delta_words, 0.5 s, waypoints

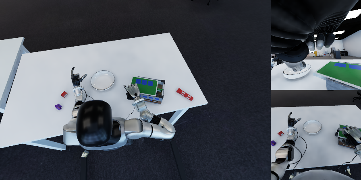R -59 694 398, -40 78 48, 27 61 -75, 29, tips -12 -76 134, -12 -118 132, 0 -81 80, 14 -82 76, 29 -85 72. L -387 713 560, 54 -24 81, -84 -9 54, 88, tips -18 37 135, -21 148 127, 0 80 79, 14 84 74, 31 84 74. Camera 831, 0 87 50, 100 0 0

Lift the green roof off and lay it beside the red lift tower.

R right 31 up 9 near 6 tipaway 12 cw 11 tipleft 1 open 4i500500500 L right 0
